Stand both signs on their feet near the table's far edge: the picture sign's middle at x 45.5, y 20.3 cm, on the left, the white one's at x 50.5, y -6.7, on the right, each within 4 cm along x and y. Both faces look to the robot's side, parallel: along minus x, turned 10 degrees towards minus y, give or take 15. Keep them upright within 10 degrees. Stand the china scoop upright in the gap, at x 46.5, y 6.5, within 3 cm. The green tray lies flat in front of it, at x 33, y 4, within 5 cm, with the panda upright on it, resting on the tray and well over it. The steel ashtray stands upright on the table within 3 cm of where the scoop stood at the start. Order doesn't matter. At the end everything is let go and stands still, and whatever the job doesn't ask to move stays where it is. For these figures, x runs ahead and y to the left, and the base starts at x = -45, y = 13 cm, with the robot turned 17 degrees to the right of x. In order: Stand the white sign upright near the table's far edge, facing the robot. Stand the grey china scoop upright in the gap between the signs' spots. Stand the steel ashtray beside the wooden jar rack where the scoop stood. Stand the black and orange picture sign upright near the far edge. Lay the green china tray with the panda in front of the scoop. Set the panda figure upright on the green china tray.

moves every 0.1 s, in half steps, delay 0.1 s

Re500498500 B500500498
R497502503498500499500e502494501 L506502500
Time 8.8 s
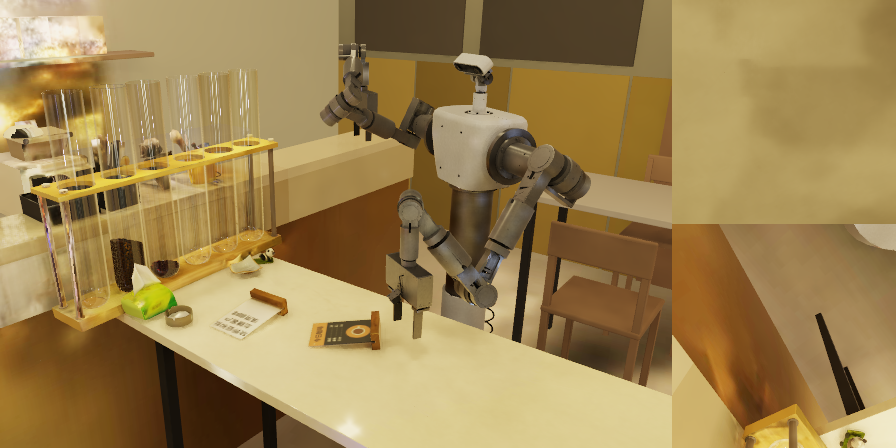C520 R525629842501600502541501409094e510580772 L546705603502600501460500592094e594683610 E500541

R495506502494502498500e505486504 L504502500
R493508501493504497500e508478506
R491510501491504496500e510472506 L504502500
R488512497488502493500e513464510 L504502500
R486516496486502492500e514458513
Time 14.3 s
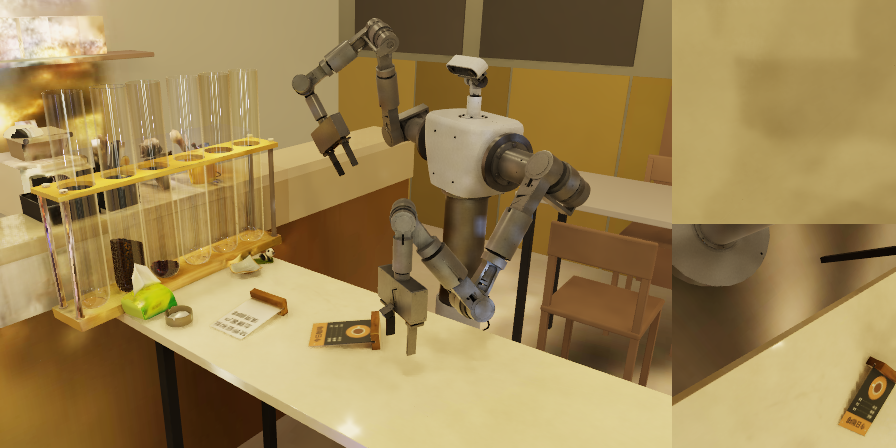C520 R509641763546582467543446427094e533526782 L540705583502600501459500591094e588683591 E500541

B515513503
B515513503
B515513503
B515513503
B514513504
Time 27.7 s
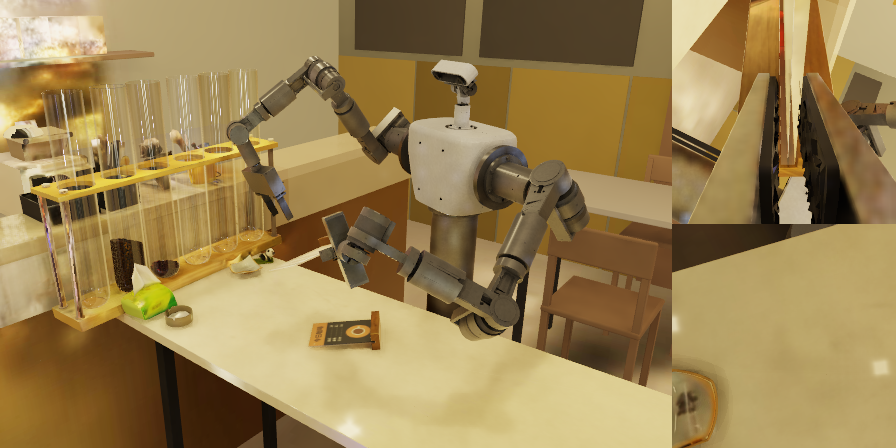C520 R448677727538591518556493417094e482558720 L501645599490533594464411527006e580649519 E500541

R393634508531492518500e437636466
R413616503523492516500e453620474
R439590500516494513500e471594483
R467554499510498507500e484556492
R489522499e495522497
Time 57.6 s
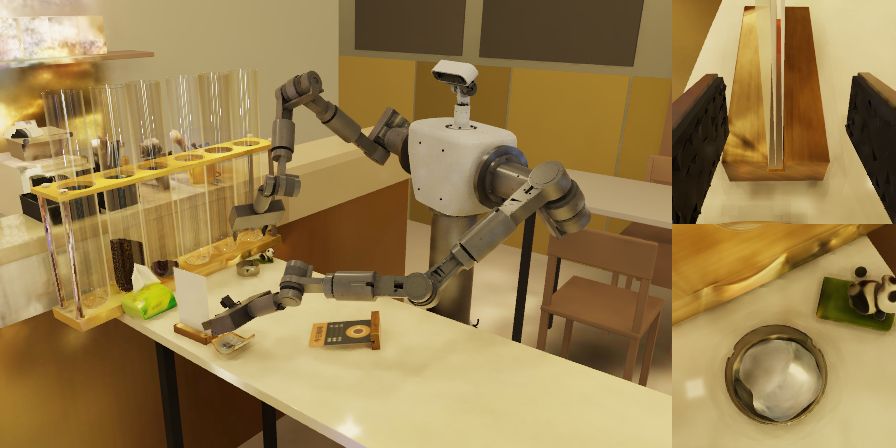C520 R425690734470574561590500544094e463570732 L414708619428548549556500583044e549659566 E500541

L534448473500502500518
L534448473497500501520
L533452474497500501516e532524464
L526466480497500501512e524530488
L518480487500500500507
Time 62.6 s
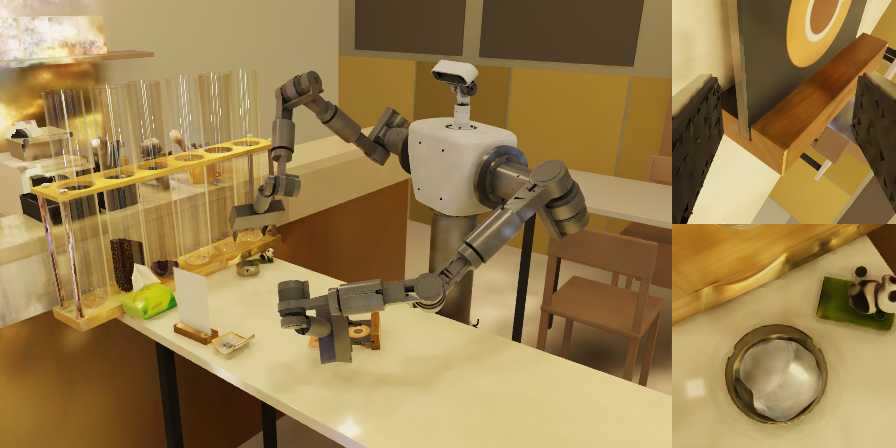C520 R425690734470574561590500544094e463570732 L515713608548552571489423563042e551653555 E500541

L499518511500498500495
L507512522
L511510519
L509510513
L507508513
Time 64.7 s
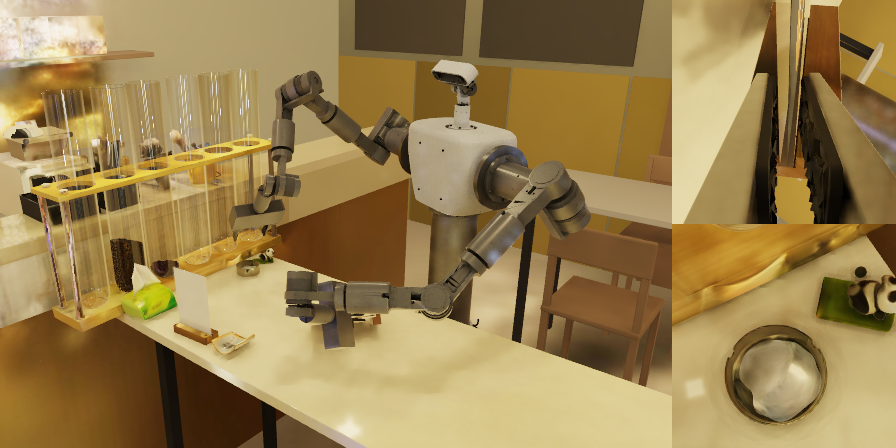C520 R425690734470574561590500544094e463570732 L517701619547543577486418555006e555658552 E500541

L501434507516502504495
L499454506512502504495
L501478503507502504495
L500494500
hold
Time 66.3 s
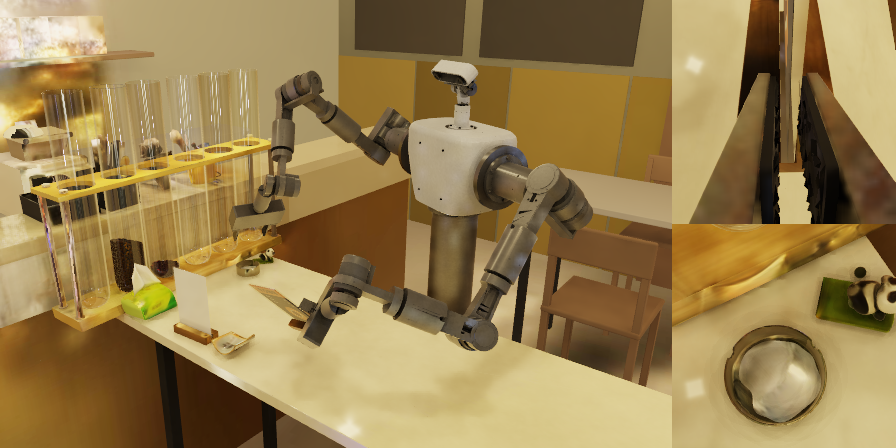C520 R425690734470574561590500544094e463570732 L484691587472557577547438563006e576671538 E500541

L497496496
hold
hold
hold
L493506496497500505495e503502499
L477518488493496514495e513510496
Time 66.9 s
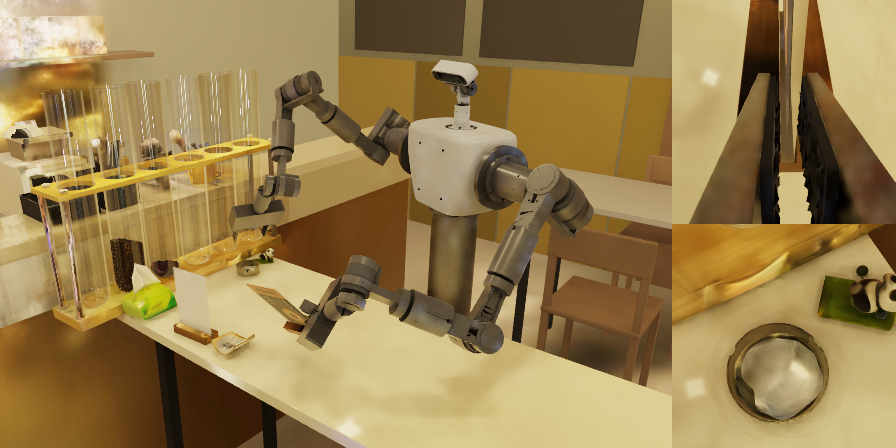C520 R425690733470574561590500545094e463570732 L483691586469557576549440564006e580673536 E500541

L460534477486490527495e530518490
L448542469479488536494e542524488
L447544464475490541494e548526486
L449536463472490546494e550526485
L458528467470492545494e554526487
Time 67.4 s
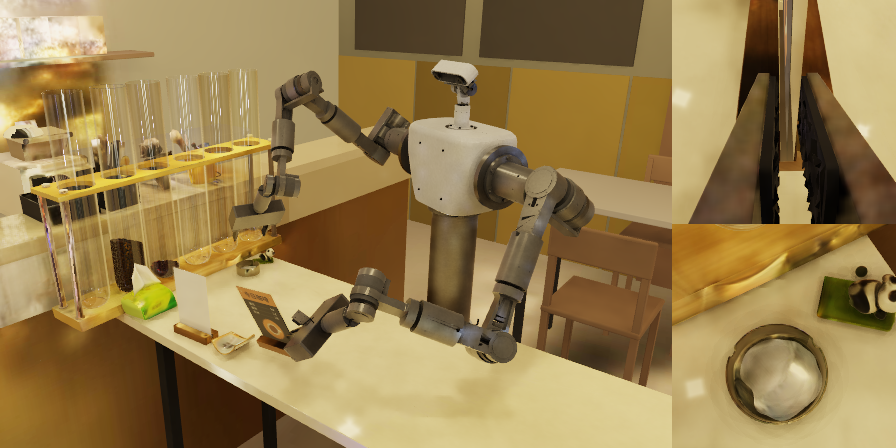C520 R425690733470574561590500544094e463570732 L469699578443555561558473577006e588678534 E500541

L470518476473496540494e546520490
L480508486479498532494e536514491
L490504493488498519494e523508494
L497502496496500507494e508504497
hold
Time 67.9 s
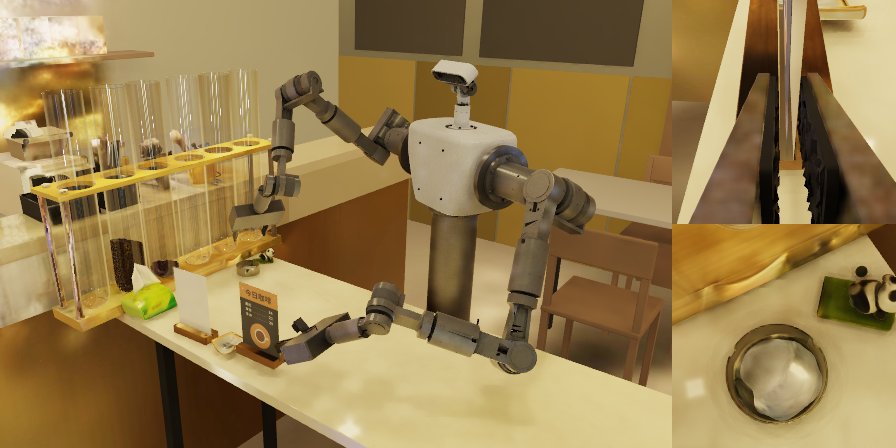C520 R425690733470574561590500544094e463570732 L465702575430549552559499581006e597681532 E500541

hold
hold
hold
L500512500
L500524500
L498528499
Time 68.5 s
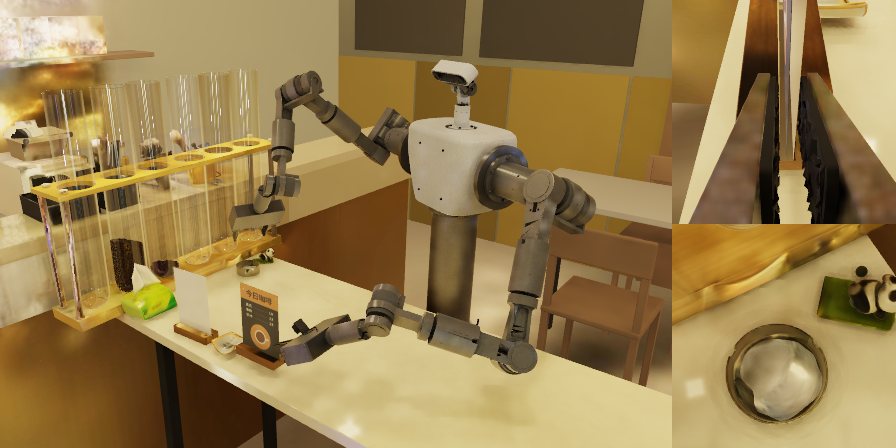C520 R425690733470574561590500544094e463570732 L465704574430549552559500581006e597682533 E500541

L498528499
L499528502
L499518502
L500512500
L500510500
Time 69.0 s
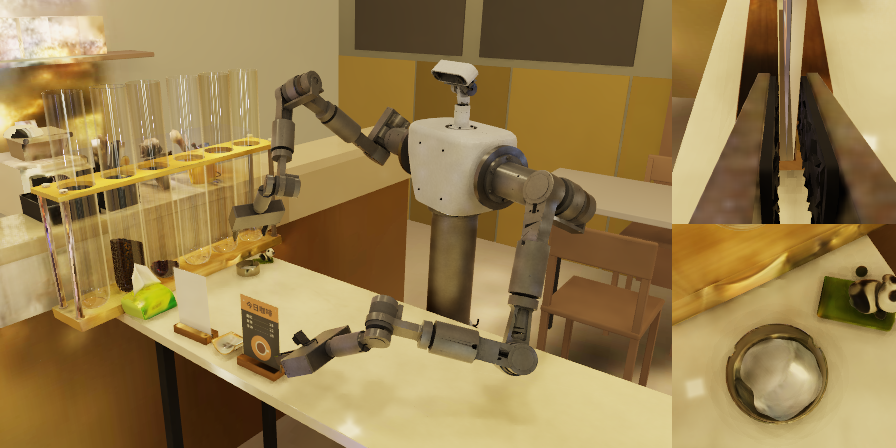C520 R425690733470574561590500544094e463570732 L465711574430549552559500581006e598684534 E500541

L500508500
L500506500
L500506500
L500506500
L500504500500500500530
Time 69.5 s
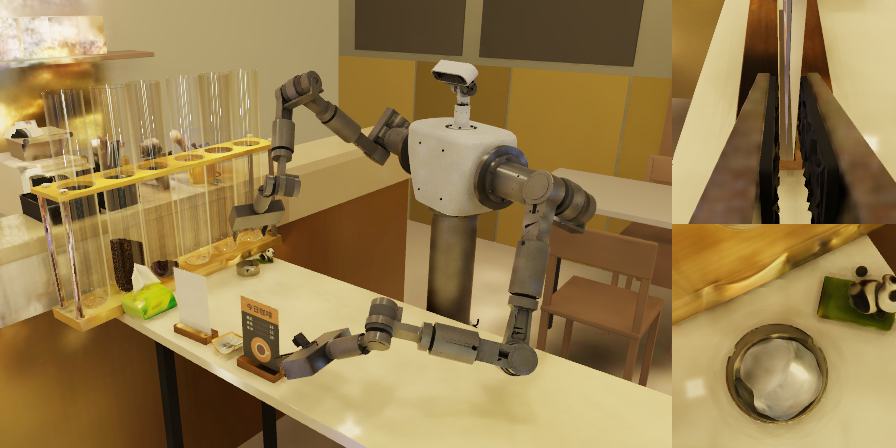C520 R425690733470574561590500544094e463570732 L465712574430549552559500581006e598684534 E500541

L500500500500500500530
L500500500498500499516
hold
hold
hold
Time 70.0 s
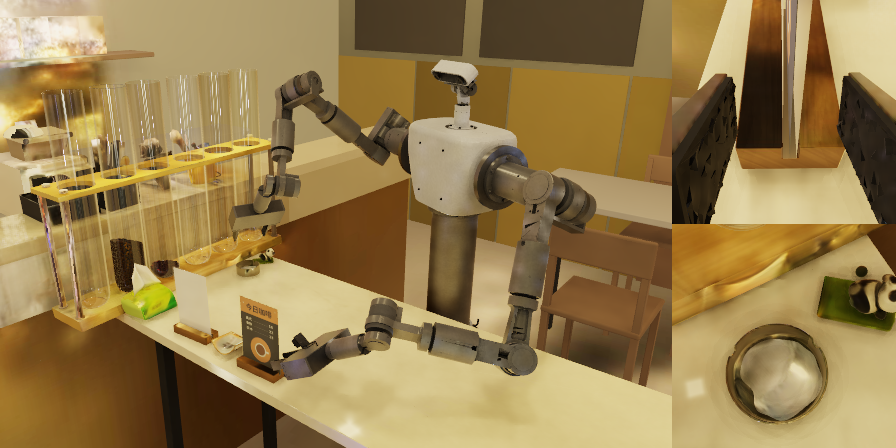C520 R425690733470574561590500544094e463570732 L464712574429549551559500581036e599684534 E500541

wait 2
L507486495
L517474489
L526458480
L533446474
L534446473
L532450473
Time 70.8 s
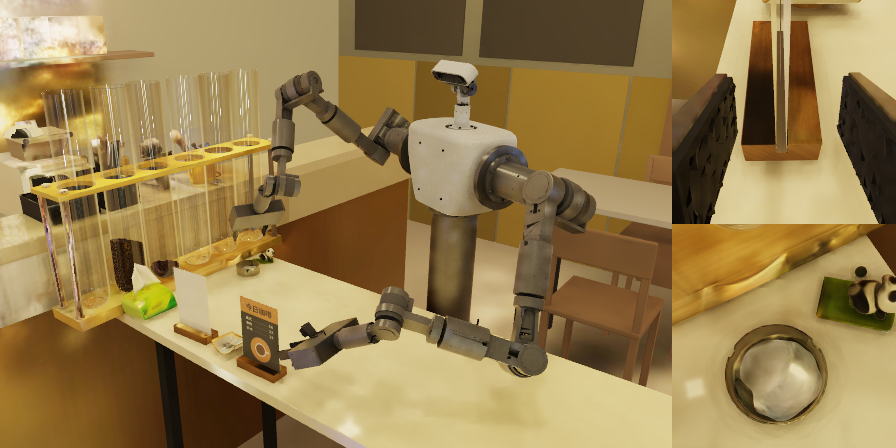C520 R425690734470574561590500544094e463570732 L471701570430548552559500581036e602681529 E500541

L523462481
L516474486
L507488495
L501496498
hold
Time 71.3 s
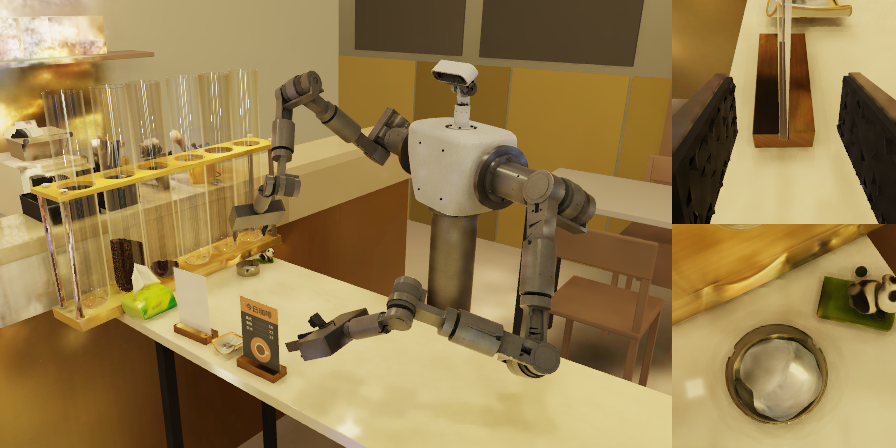C520 R425690733470574561590500544094e463570732 L475695567429549552559500581036e606678525 E500541

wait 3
R503502504498502499500e501498503
R514508512497506496500e501494503
R528514524496512494500e504492502
R541520534496520491500e506490501
R553522541495526488500e509488500
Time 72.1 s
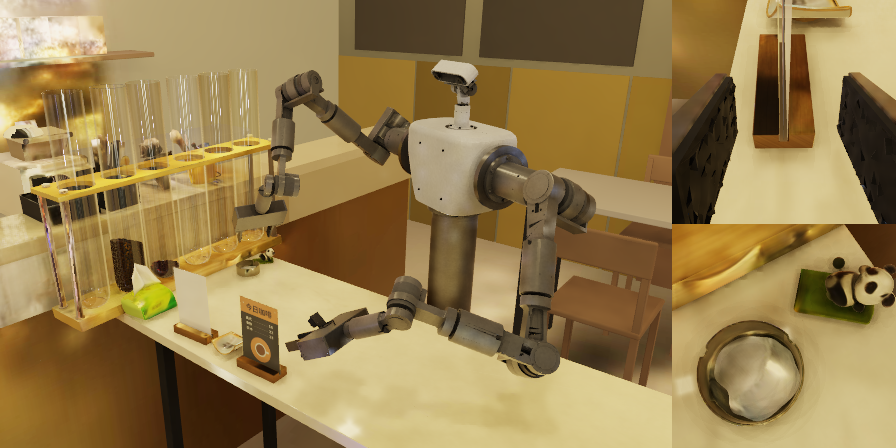C520 R430693737477576561592497539094e463569732 L475694567429549552559500581036e606678525 E500541

R563524544493532487500e512484499
R570524543490538488500e514480498
R575522538488544492500e516478499
R574520531487550495500e517476502
R569518524483554498500e518476500
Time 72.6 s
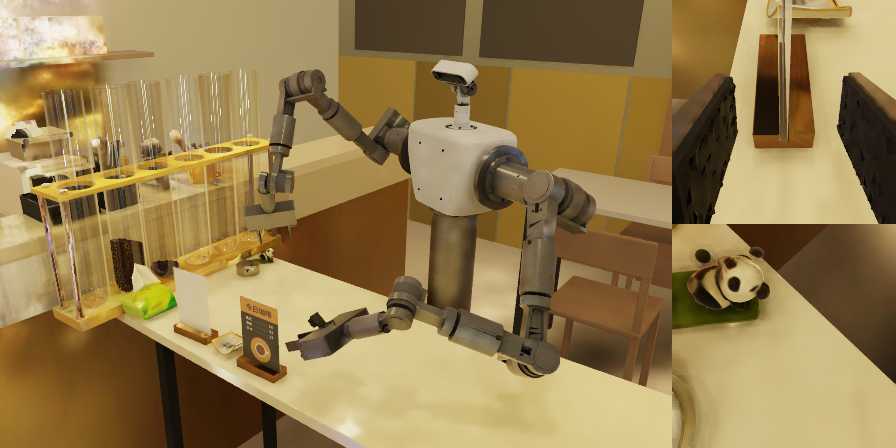C520 R448699748506582557599489505094e466564732 L475694567429549552559500581036e606678525 E500541

R559516512482558504500e520474501
R546512503482562509500e521474499
R529508497482562513500e522474500
R508506493483562520500e522474500
R490504493483564525500e523474498
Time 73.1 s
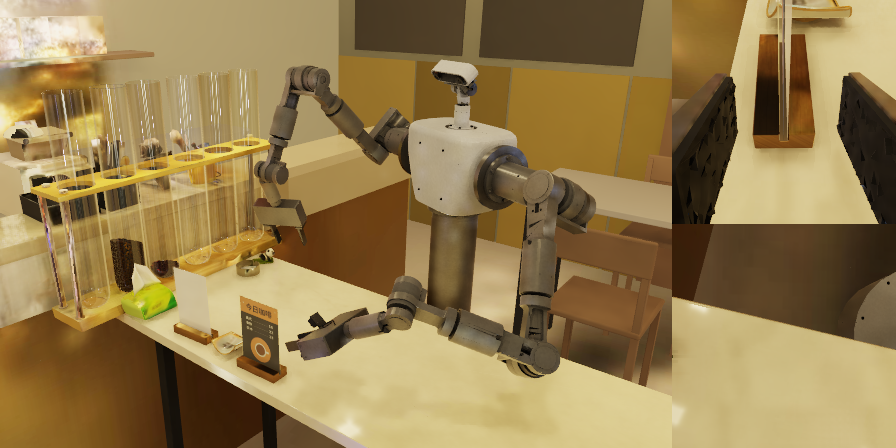C520 R461703749525591532588492453094e472558732 L475694567429549552559500581036e606678525 E500541

R473498495484562528500e523476498
R459492501487558529500e523478498
R450488510491554531500e521480499
R446484517492550529500e519482498
R446482522493546528500e516486499
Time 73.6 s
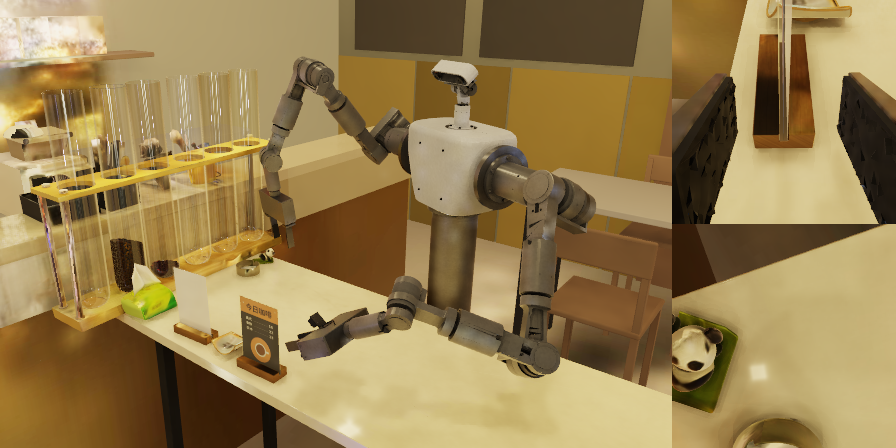C520 R452701750511599510551503414094e477552732 L475694567429549552559500581036e606678525 E500541

R451482525496540525500e514488498
R461482523498530521500e514490498
R470486519499522515500e510492498
R482492513500514509500e504496500
R493496505e502498501
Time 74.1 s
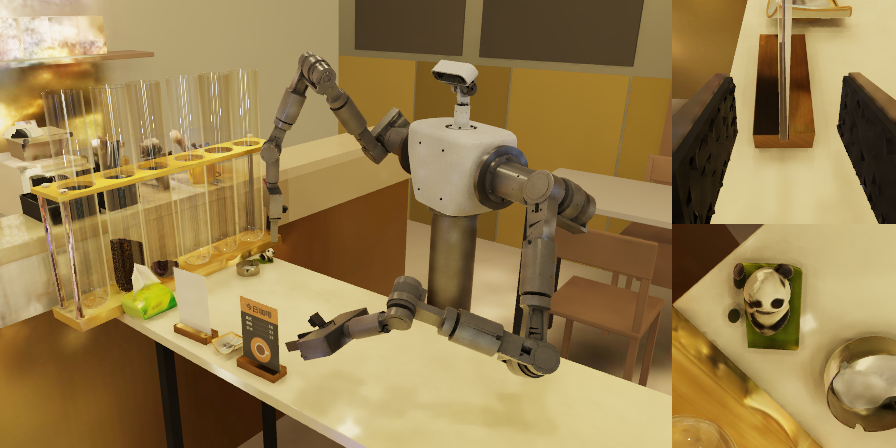C520 R442697755494600506524507403094e480549732 L475694567429549552559500581036e606678525 E500541

R500498500
hold
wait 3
R495512502498500499494
R491524504497500496494
R491526504496500495500
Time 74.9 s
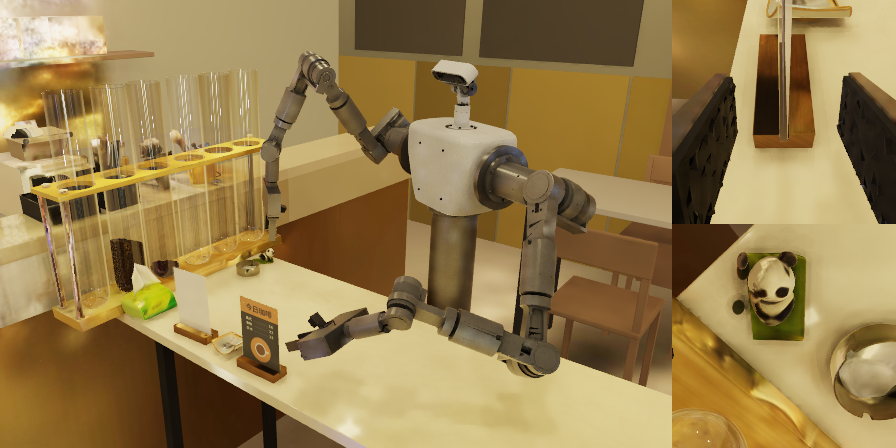C520 R440699755494600505522506403089e479549733 L475694567429549552559500581036e606678525 E500541

R494520504
R494522504497500496489
R494526504497500496489
R493528505497502496500
R491528504498500495500
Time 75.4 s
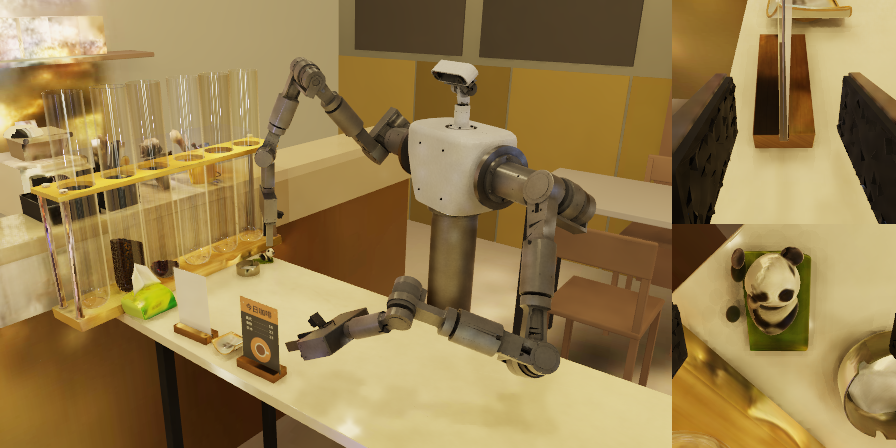C520 R438705756497600502521503402079e472554738 L475694567429549552559500581036e606678525 E500541

R493528505498500495500
R493526505497500496500
R494520504
R497520501499500497500
R499522502
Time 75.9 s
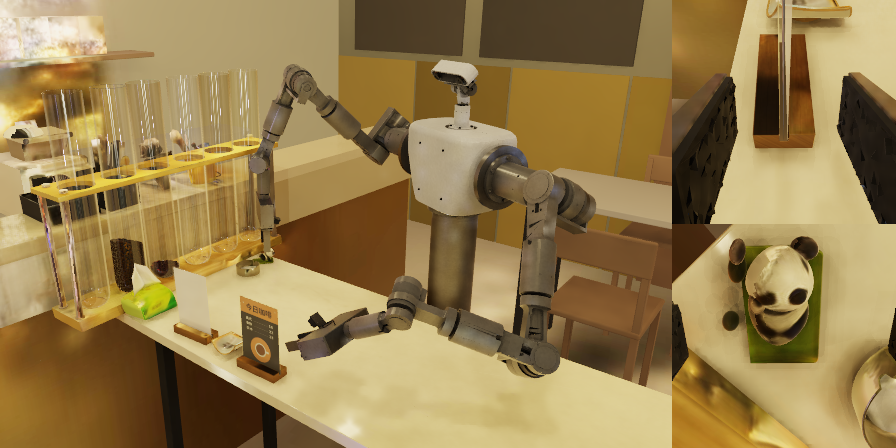C520 R436711757500600501522501402079e467560741 L475694567429549552559500581036e606678525 E500541

R501522503
R499520502
R500518500
R500516500498500499500
R500514500
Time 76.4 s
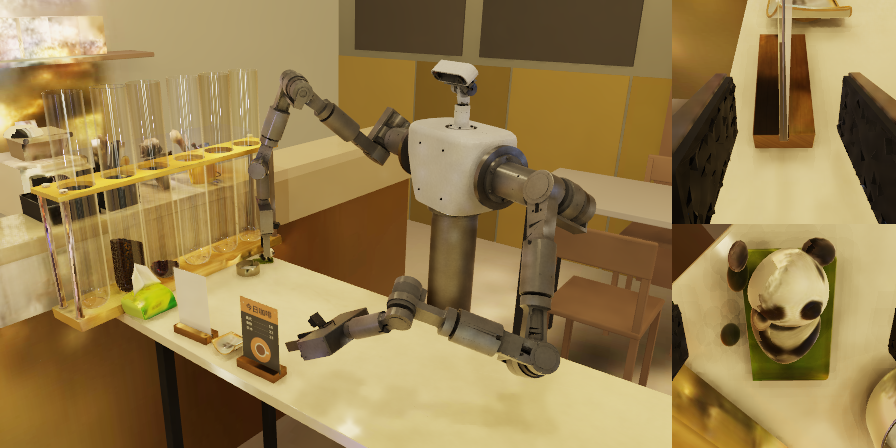C520 R436716758500600501521501402079e464564741 L475694567429549552559500581036e606678525 E500541

R500512500e496516487
R500512500e497516483
R499512502
R500510500
R500506500
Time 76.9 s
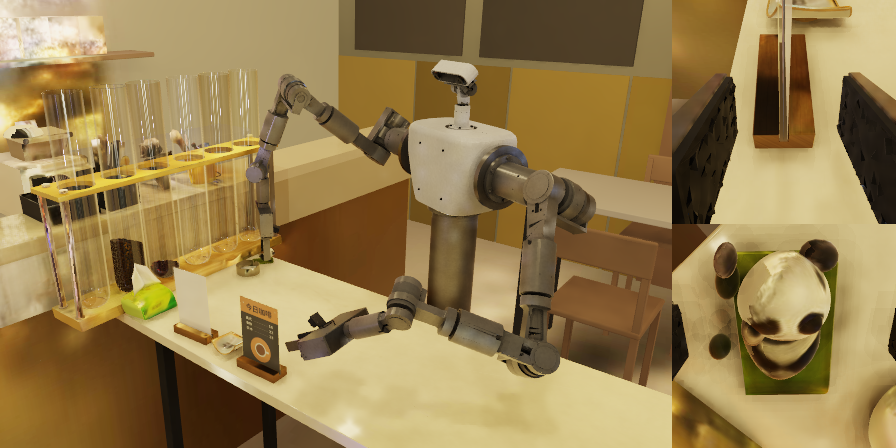C520 R436719758501600500522500402079e463567740 L475694567429549552559500581036e606678525 E500541

R500504500
R500506500
R500506500
R500506500
R500506500
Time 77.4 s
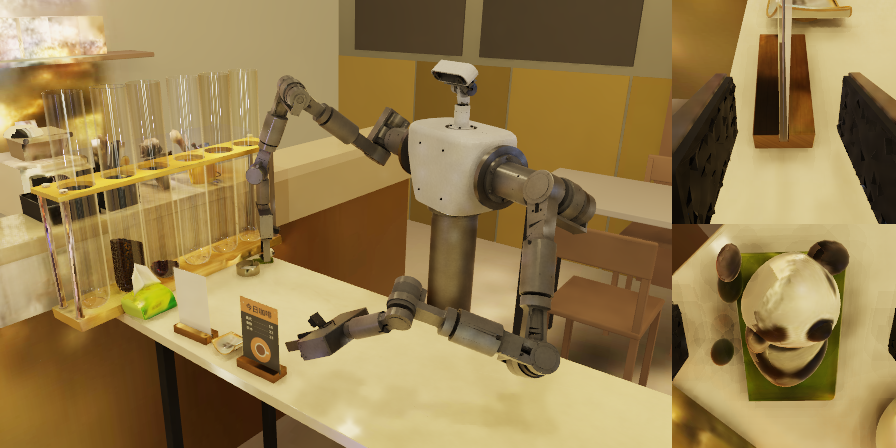C520 R435720758501600501521500402079e462568740 L475694567429549552559500581036e606678525 E500541

R500506500
R500506500
R500506500
R500506500
R500504500
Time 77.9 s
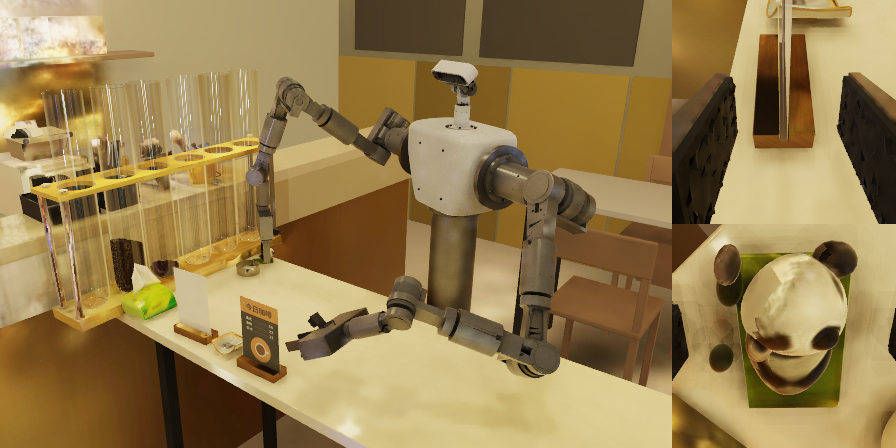C520 R435721758501600501521500402079e461569740 L475694567429549552559500581036e606678525 E500541

R500504500
R501506498
R501506498
R500504500
hold
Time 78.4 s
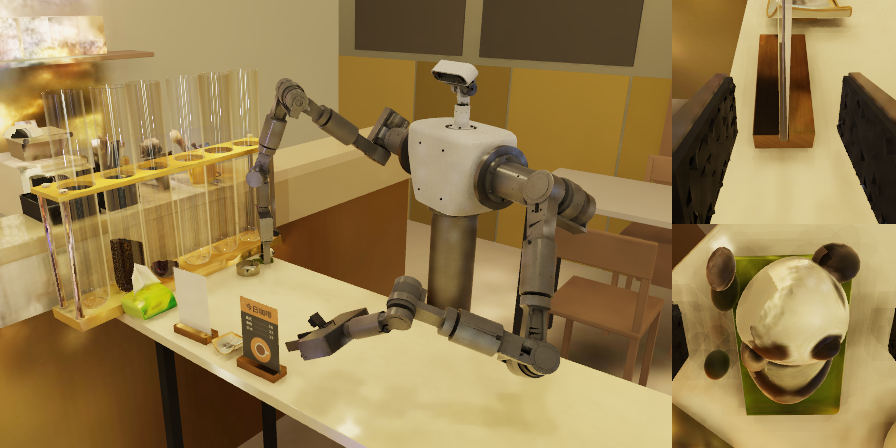C520 R435722758501600501521500402079e461570740 L475694567429549552559500581036e606678525 E500541

Re502506492
Re502506492
hold
hold
hold
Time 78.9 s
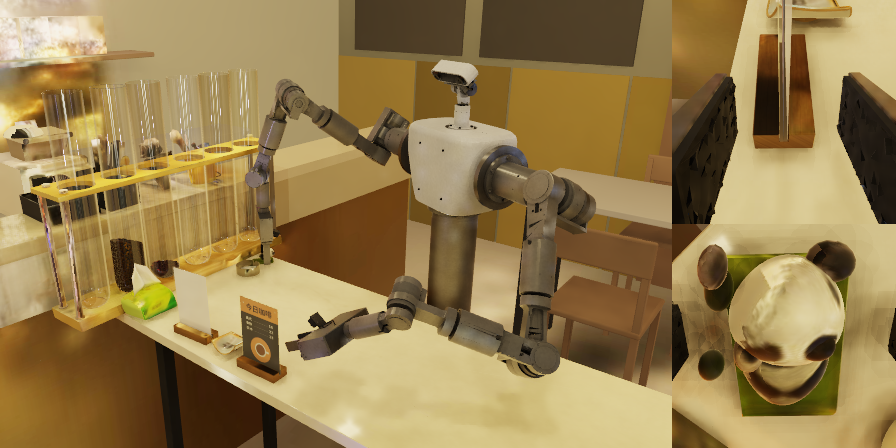C520 R435722758501600500521500402079e461570739 L475694567429549552559500581036e606678525 E500541

R500502500
R502506501
R502506501
R500504500
R500504500
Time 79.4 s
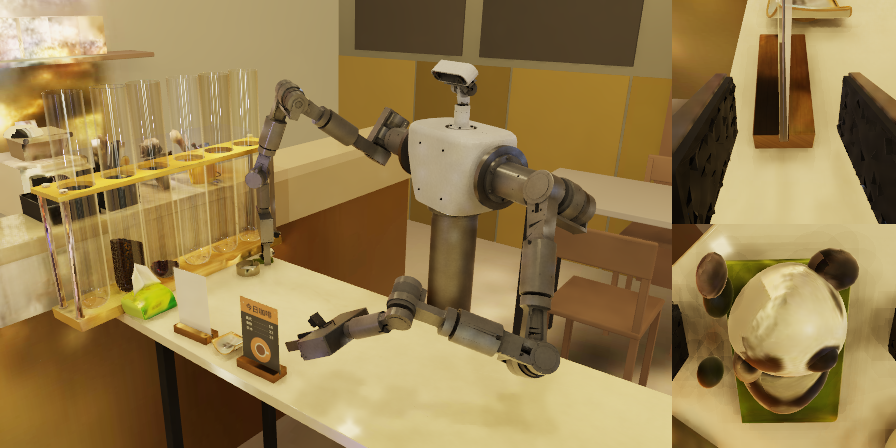C520 R436723758501600500522500402079e461571739 L475694567429549552559500581036e606678525 E500541

R500506500
R500506500
R500506500
R500506500
R500506500
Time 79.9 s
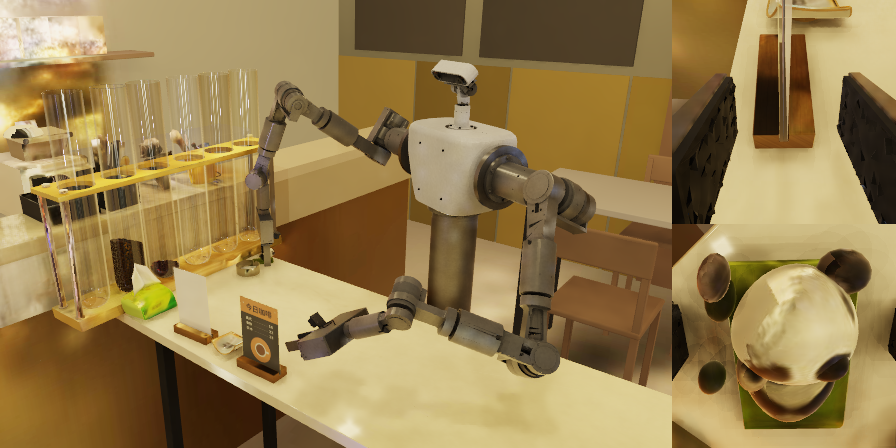C520 R436724758501600501522500402079e460572739 L475694567429549552559500581036e606678525 E500541

R500500500
hold
hold
hold
R500502500500500500478
R500502500500500500478
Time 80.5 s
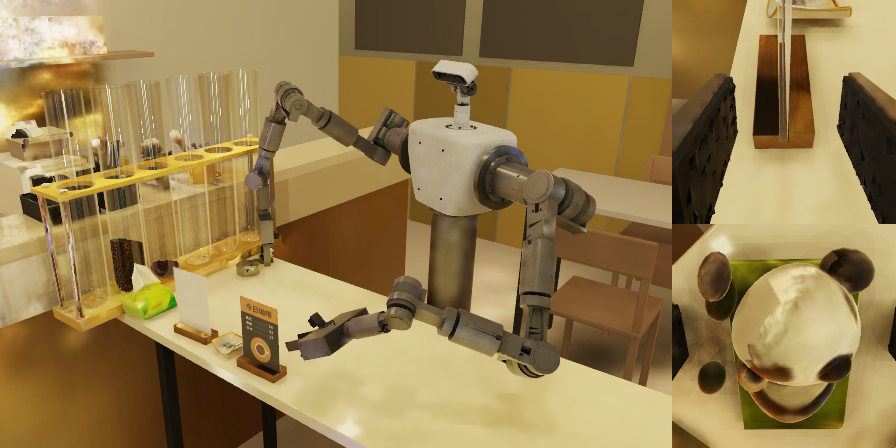C520 R435724758501600500522500402065e460572739 L474694567429549552559500581036e606678525 E500541

R500502500500500500460
R500500500500500500460
R500500500500500500460
R500500500500500500460
R500500500500500500460
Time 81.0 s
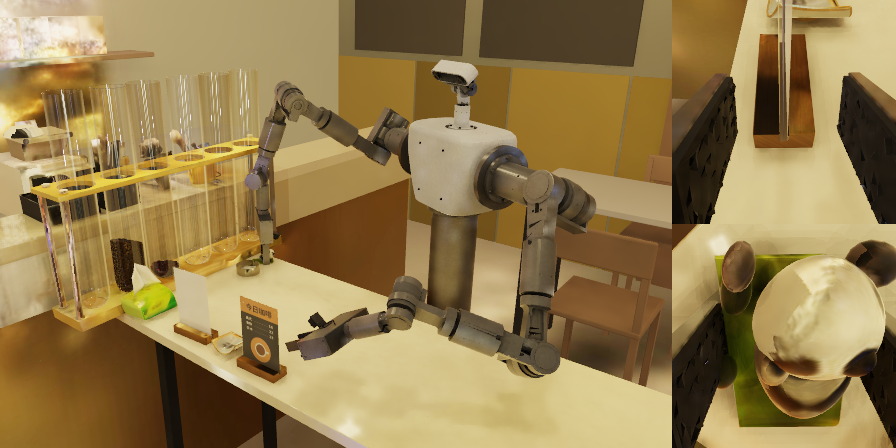C520 R435724757500600500522500402046e460571739 L475694567429549552559500581036e606678525 E500541

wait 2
R503492499
R505486498
R507476495501500498490
R506468492502500496490
R510460489504500497490
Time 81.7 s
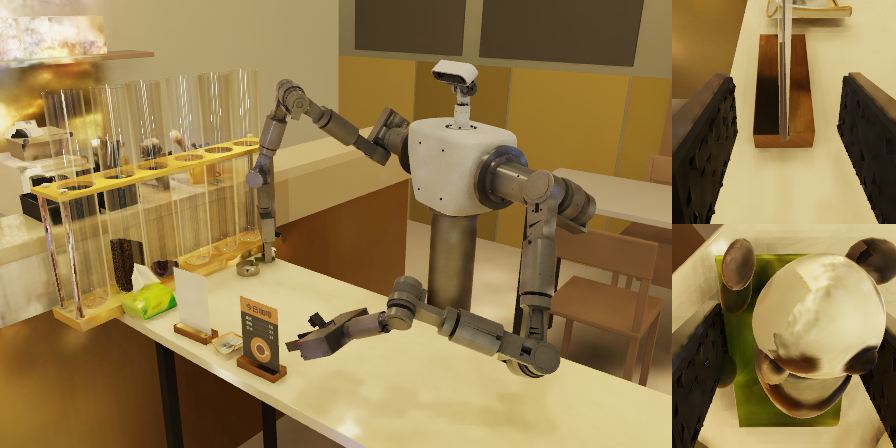C520 R438721757503600501522500402046e463569737 L475694567429549552559500581036e606678525 E500541

R512454490504500497490
R512456490
R509462491502500496490
R507470495
R505478496
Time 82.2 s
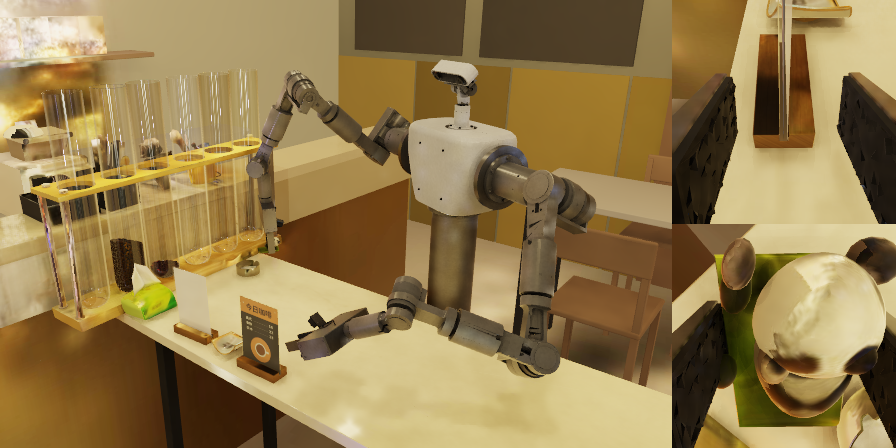C520 R440711755505600503522502402046e469563732 L475694567429549552559500581036e606678525 E500541

R502488496
hold
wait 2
R502500496
R504498493
R505496489
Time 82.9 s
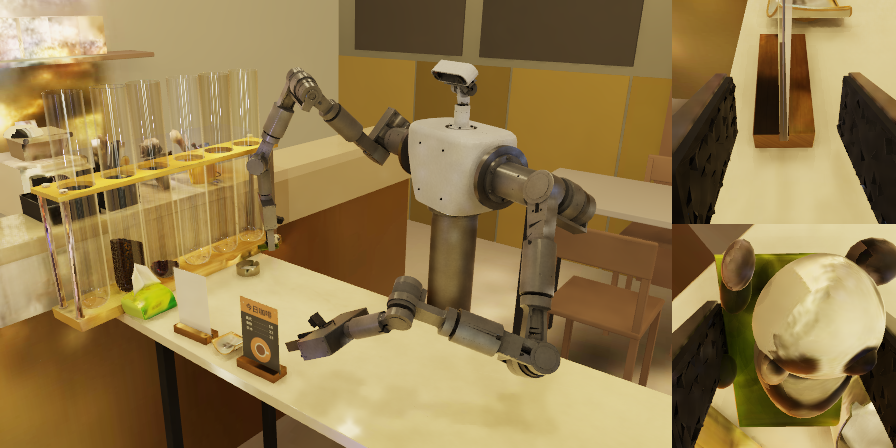C520 R441709754505600503522502402046e471561731 L475694567429549552559500581036e606678525 E500541

R508496488
R511494483
R513492480
R514492478
R515492476
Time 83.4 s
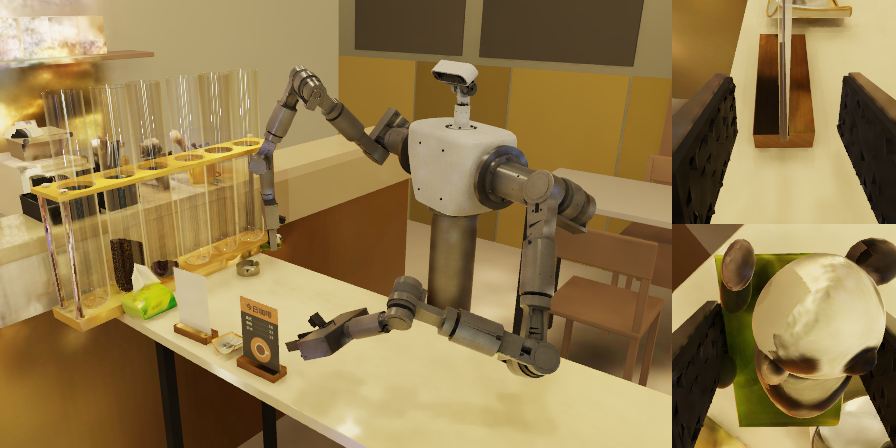C520 R444707751505600504522502402046e474559728 L475694567429549552559500581036e606678525 E500541

R512494481
R511494483
R513492480
R514492478
R513494475
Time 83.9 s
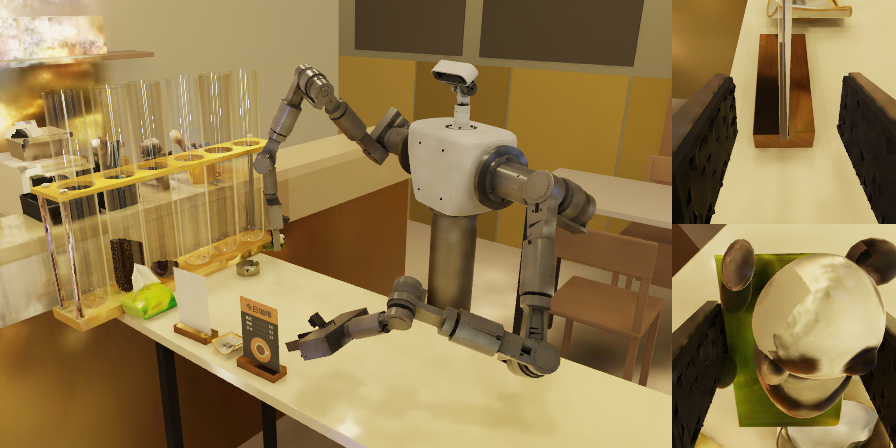C520 R447705745505600504522502402046e479557724 L475694567429549552559500581036e606678525 E500541

R513494475
R513494475e513488496
R509496482e507488504
R507496481
R509496478
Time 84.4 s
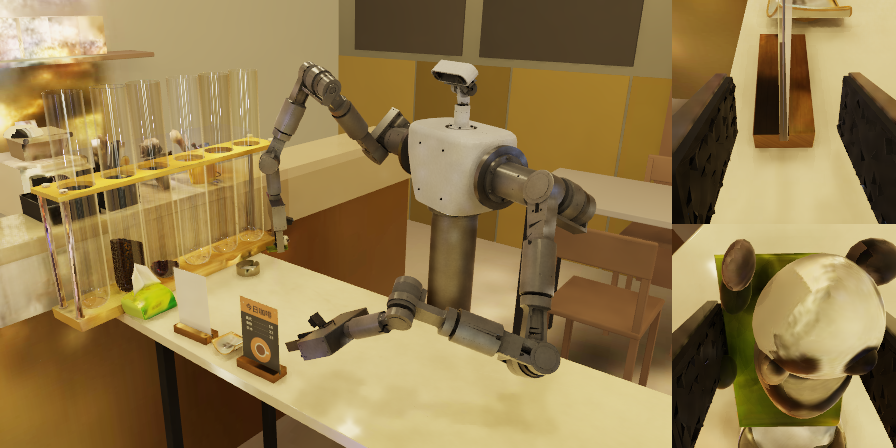C520 R450704739506600503522502402046e482555721 L475694567429549552559500581036e606678525 E500541

R509496473
R509496473
R507498474501502498490
R505500473e505496498
R506502471e504494502
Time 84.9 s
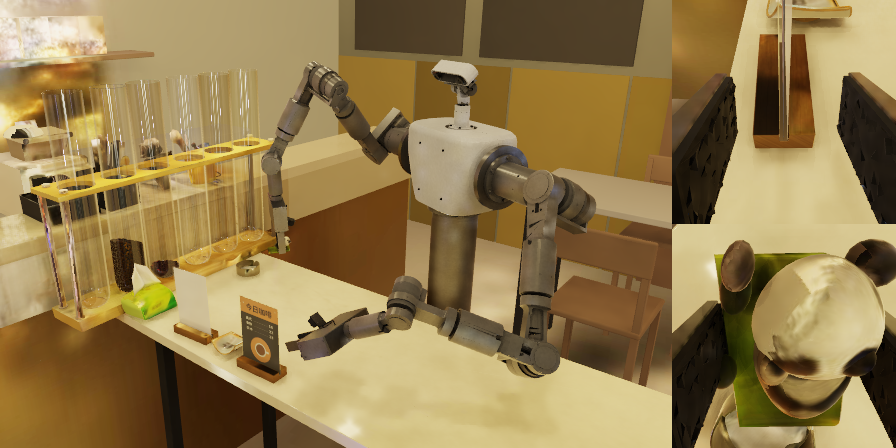C520 R453703733506600504520503402046e486555717 L475694567429549552559500581036e606678525 E500541

R506500471
R505500478
R503502477
R502504474499502502490
R501504471e500498500
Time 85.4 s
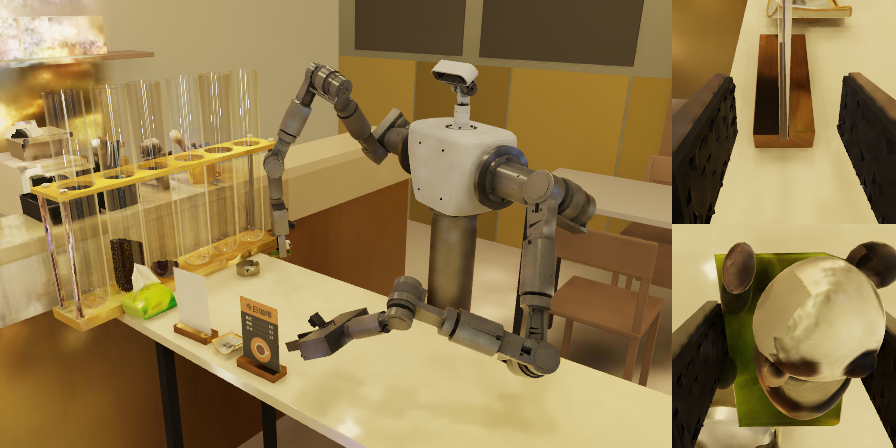C520 R454703726506600504520503402046e487555715 L475694567429549552559500581036e606678525 E500541

R501504471e498498504
R501504471500500500490
R502502483
R502504483
R501504476e495502502
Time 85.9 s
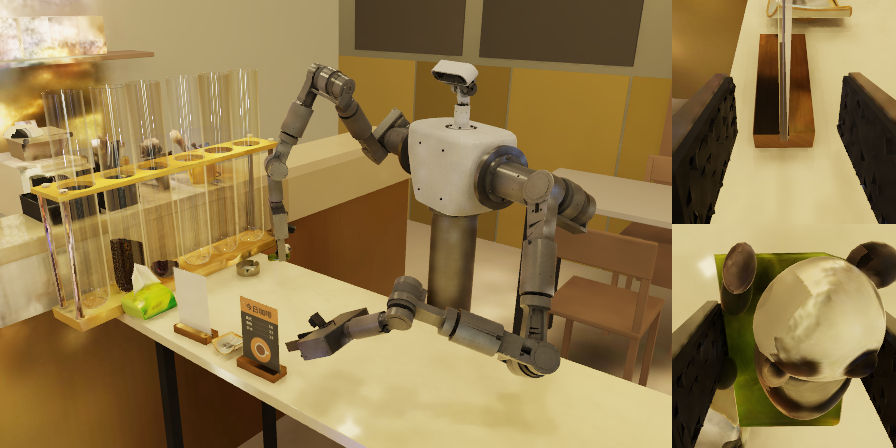C520 R454704720505600504519503402046e489556713 L475694567429549552559500581036e606678525 E500541

R501504471500502500490e494502504
R499504470
R499506470
R501506476
R501504476500502500490e494502504
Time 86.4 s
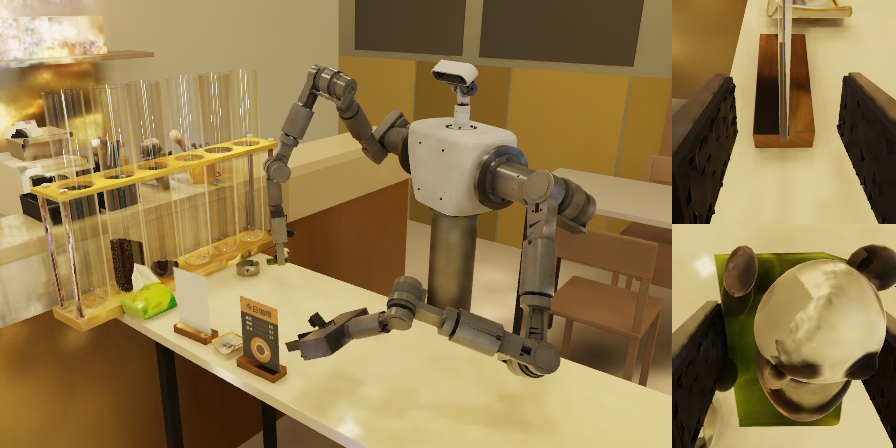C520 R453705712505600503518502402046e489557712 L475694567429549552559500581036e606678525 E500541

R502504474e490500506
R500504473
R501506471
R503506472500502500490
R501504476e491504504
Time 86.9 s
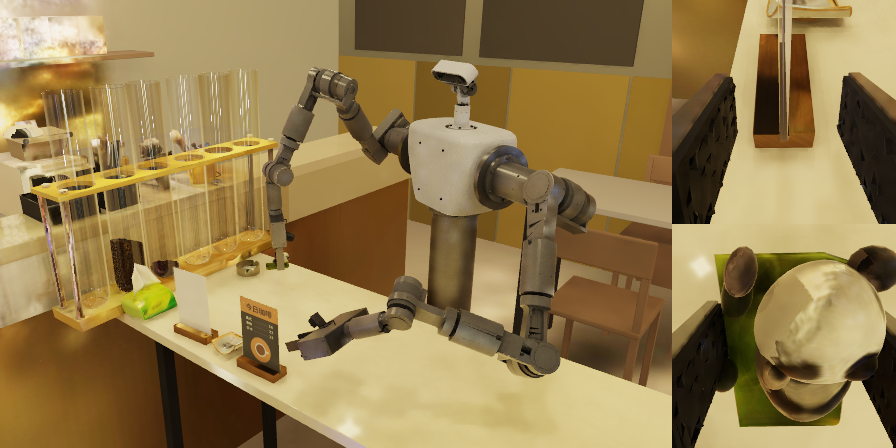C520 R454706705505600503516502401046e489558711 L475694567429549552559500581036e606678525 E500541

R501504476e486502511
R500504473
R501506471500502500490
R501506471
R501504471e486506506
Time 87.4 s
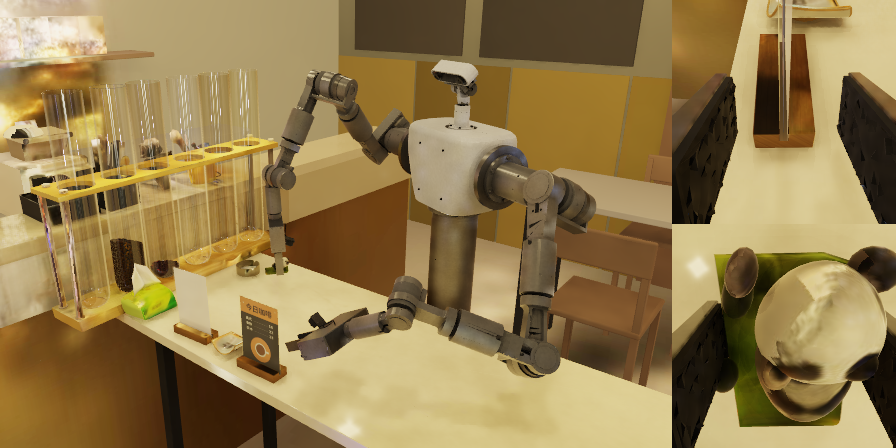C520 R454707698505600503515503401046e488560710 L475694567429549552559500581036e606678525 E500541

R501504476e479504514
R501504476
R502506474501502498490
R501506471
R501506471e486508506
